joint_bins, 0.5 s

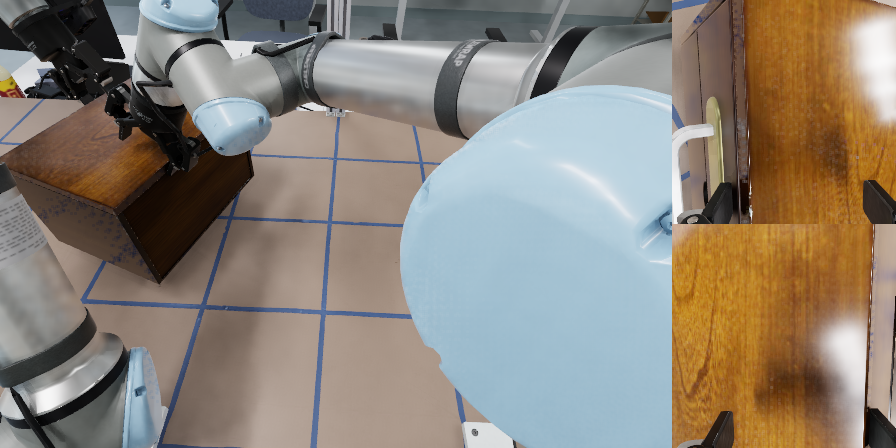R joints 133 -60 78 -137 -77 66, 459 308 262, 18 49 -85, -30 -80 -52, 88. L joints -61 -117 -68 -110 70 53, 607 445 255, -19 -50 -85, -29 -79 53, 88. Camera -33 -22 673, 65 1 -76, 4 -100 3

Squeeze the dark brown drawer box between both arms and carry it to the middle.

109 83 188 118 138 111 255 103 154 90 149 118 103 255
